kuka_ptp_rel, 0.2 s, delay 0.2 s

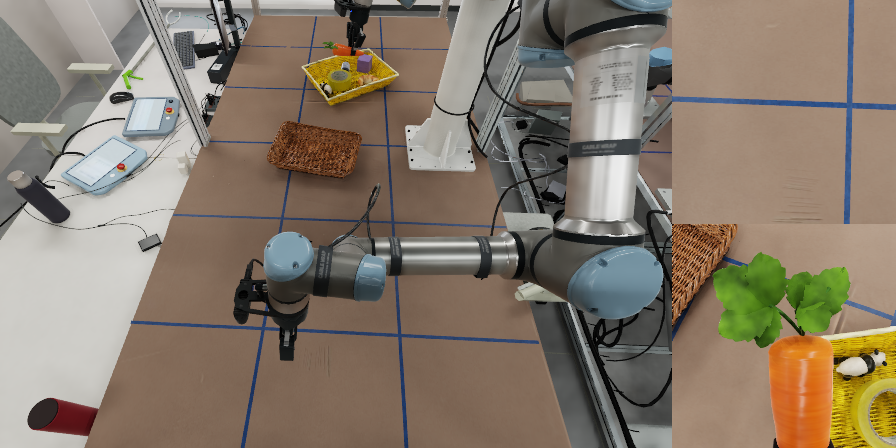R joints 36 -84 136 -91 107 45, 366 -293 255, 19 12 -97, 38 -92 -4, 30. L joints -93 -87 -91 -98 -131 -4, 492 879 239, 9 8 -99, 3 -100 -8, 88. Camera 374 1117 1003, 3 -58 -82, -100 -4 -1

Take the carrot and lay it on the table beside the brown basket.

R: PTP_REL {A1 1.20, A2 4.26, A3 -1.28, A4 -1.65, A5 1.22, A6 -4.26}
R: GRIP(0.3)
